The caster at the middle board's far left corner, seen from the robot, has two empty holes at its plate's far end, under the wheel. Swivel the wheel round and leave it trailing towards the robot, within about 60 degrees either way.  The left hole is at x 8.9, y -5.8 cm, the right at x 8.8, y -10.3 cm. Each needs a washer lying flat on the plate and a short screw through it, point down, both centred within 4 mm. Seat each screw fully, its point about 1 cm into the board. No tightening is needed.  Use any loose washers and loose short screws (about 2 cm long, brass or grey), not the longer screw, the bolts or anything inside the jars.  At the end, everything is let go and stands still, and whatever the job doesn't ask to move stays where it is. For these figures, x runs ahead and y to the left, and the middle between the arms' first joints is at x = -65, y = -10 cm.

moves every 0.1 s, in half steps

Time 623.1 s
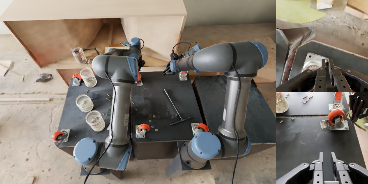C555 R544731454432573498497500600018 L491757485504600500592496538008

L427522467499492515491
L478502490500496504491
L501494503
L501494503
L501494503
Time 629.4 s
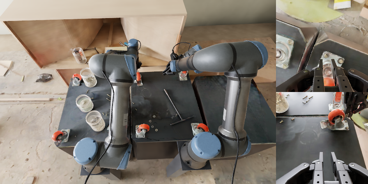C555 R544731454432573498497500600018 L485756482500600499591500541018

L501482503
L500490504
L501492503
L501492503
L501494503
hold
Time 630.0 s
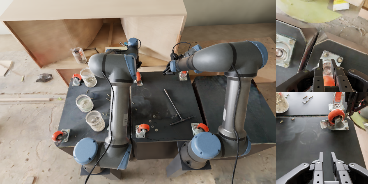C555 R544731454432573498497500600018 L485754483500600500591500541018

hold
hold
hold
hold
hold
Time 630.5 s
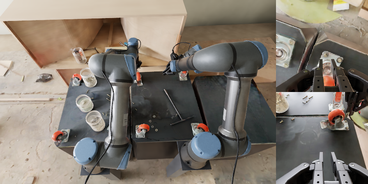C555 R544731454432573498497500600018 L485754483500600500591500541018

hold
hold
hold
hold
hold
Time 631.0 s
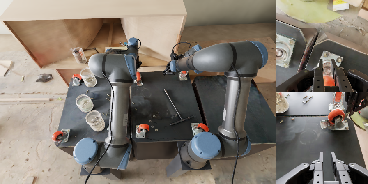C555 R544731454432573498497500600018 L485754483500600500591500541018

done
